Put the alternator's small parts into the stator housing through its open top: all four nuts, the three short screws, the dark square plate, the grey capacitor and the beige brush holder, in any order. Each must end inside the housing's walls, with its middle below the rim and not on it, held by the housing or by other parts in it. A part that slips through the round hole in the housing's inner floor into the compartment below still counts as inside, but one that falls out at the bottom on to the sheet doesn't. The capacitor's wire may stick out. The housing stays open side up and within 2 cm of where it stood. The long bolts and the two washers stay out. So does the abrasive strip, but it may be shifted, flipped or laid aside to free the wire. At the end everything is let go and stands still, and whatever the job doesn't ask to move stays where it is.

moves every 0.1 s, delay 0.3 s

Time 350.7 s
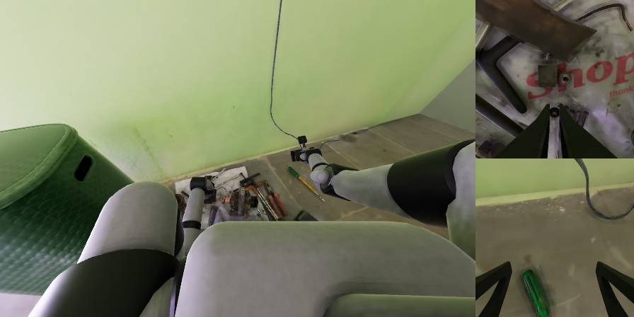C545 R601652413513567573598478503089e570576306 L459675344505597522600496497010e458608259

L459467494499512498500
L463477494499510498500
L466481495500510497500
L479488497500506499500e472473498
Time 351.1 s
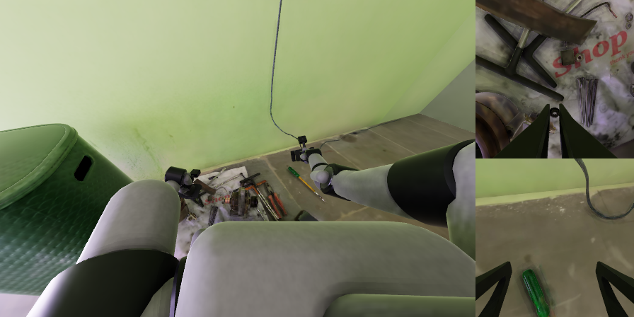C545 R601652413513567573598478503089e570576306 L443659341515597519597489479010e436598256

L475494496499506500500e474472499
L471497496499508497500
L459497492499509498500
L473497495500505499500
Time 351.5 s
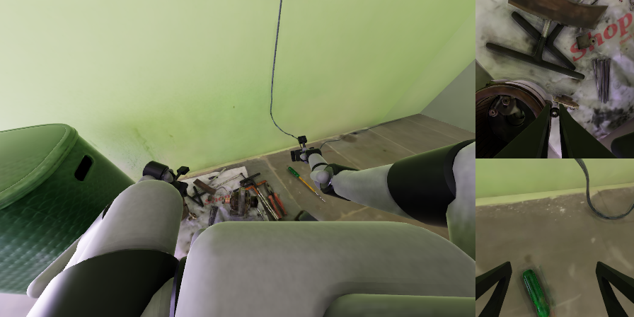C545 R601652413513567573598478503089e570576306 L435654340521596518594485469010e422586254

L480510495499504499500
L484521496499505497500
L484518495498503499500
L493514501
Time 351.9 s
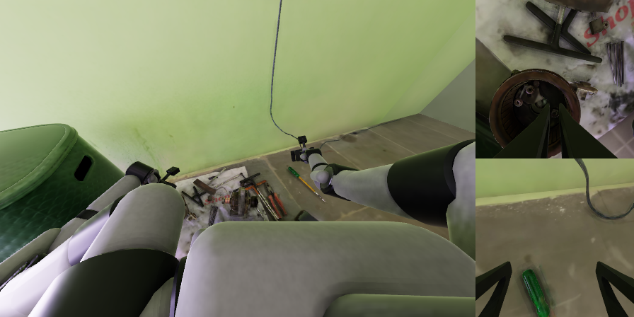C545 R601652413513567573598478503089e570576306 L423654338525595516590483461010e416577254

L500514506
L499518503
L502516502
L501512504
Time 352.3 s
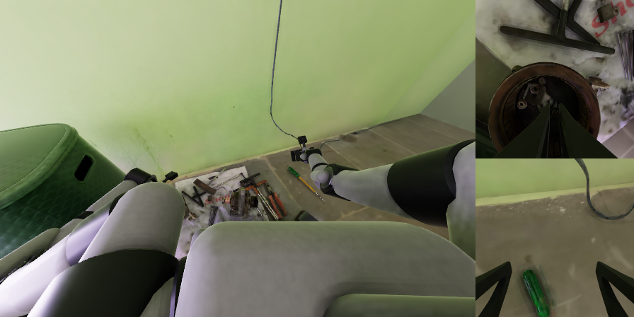C545 R601652413513567573598478503089e570576306 L418662336526596513589482459010e416577255

L500507506
L500506504
L501507503
L501508502
